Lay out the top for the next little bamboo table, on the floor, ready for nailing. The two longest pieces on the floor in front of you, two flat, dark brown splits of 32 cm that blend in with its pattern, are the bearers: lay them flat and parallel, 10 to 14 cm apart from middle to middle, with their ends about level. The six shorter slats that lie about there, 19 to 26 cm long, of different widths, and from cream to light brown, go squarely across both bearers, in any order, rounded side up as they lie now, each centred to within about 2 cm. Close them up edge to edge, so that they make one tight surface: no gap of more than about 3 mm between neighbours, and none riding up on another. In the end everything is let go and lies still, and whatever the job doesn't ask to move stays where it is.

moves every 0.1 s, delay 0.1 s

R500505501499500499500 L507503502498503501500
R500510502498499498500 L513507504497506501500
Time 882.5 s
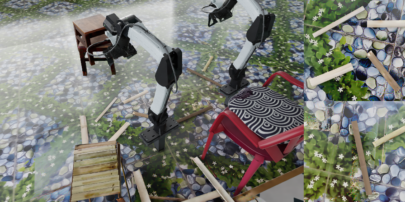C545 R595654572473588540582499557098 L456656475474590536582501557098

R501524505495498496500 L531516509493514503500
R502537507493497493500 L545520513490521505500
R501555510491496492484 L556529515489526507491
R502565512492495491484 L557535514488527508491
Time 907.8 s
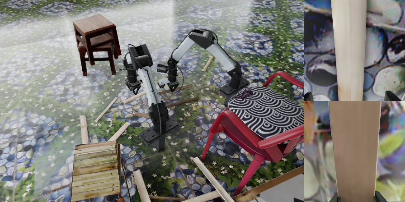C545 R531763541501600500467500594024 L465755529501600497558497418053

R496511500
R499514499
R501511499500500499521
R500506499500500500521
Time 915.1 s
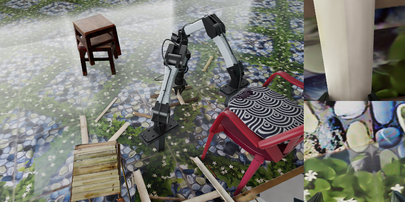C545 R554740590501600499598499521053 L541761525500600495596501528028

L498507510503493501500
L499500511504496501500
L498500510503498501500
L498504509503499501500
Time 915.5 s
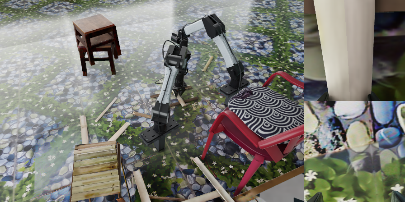C545 R554740590501600499598499521053 L541763526501600496595501533028

L498508509503499501500
L497508507502499502514
L497506506502499502512
L497503506502499502507
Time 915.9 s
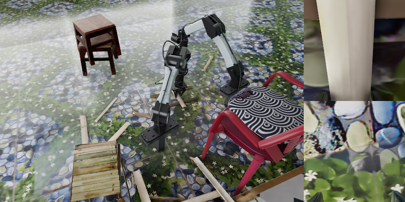C545 R554740590501600499598499521053 L541764526501600496594500533039

L497502507
L497502506
L497501505
L497502504
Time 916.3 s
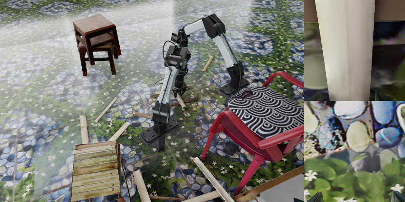C545 R554740590501600499598499521053 L541764527501600498594500533039

L497502503
L498502502
L498501501
hold
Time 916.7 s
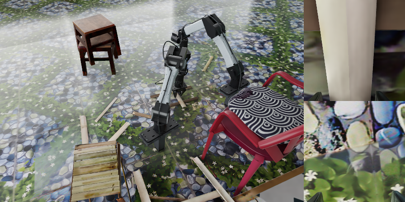C545 R554740590501600499598499521053 L541765528499600498594501534039

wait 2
L501484503501500499500
L502470507503500499500
L500453504
L498437502502501499500
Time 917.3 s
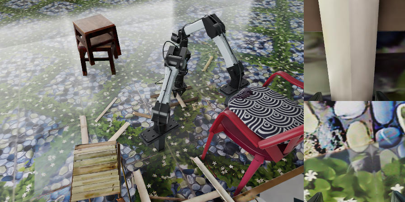C545 R554740590501600499598499521053 L541763527499600498594502534039

L482426491502505499500
L466427478501509499500
R495500492501497501500 L445447459499513500500
R490500483501495501500 L433467448497517501500
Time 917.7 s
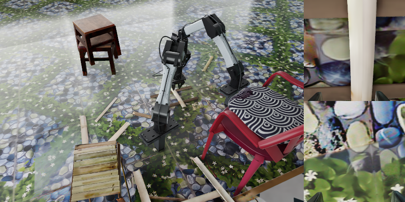C545 R554740590501600499598499521053 L532743525500600502595499531039

R477500461501489502500 L430486445497521501506
R465500441501484503500 L433494450499524500506
R455500428502480504500 L435495456502526499509
R452500424503479505500 L435493460504527499506
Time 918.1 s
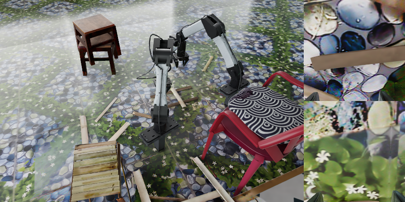C545 R545740574500600500593500537053 L507742505499600493598502518047

R453501426503480506500 L435492461505527499508
R455502428503481506500 L435492461506528499505
R455502429503482505500 L435492460505529499506
R456502428503482505500 L435493459505529500500
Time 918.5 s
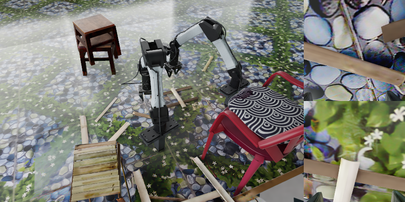C545 R529739549495600501580503559053 L483741490501600495600499502056

R456502428504482505500 L435494459504530500500
R453503429504482505500 L436494458504531500500
R452505431505482504500 L437494458503531500500
R455512431506482502500 L437495458503532500500
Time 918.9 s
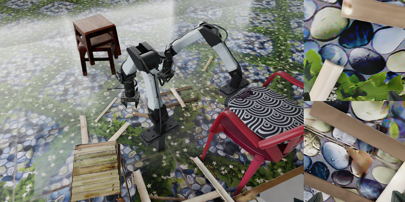C545 R512735523486599502563508577053 L460741475501600496599498485057

R462518431506482499500 L438494461503531500500
R466520431507482497500 L439496463502531499500
R468523434507482497500 L457498471501527498500
R469526437508482497500 L475499479501523497500
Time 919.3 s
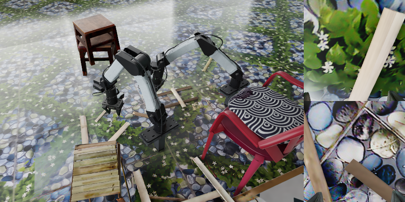C545 R495736497480598502544507589053 L436740462498600498594501467057

R481542454508486496500 L495499490501518496500
R491556470507490495500 L505499498501513496500
R505561491507495493500 L508499502501509496500
R507558503506498494500 L508499503501506497500
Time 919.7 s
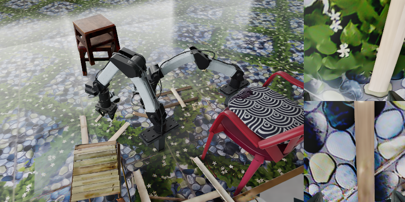C545 R488745481480598503531504595053 L433740459498600498590500456057

R504540509505500497500 L508499503501504497500
R500525507503500499500 L507499503501504497500
R499518506 L507499503501503497500
R501518506 L505499503502502498500
